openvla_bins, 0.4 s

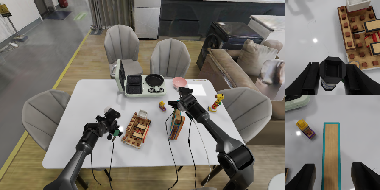R 225 69 822, 11 17 98, 97 21 -14, 43. L -156 161 769, 17 10 98, 83 52 -20, 27. Camera 875, 2 -69 -73

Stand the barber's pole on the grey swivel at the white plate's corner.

128 128 128 128 128 128 131 141 129 119 134 130 101 39
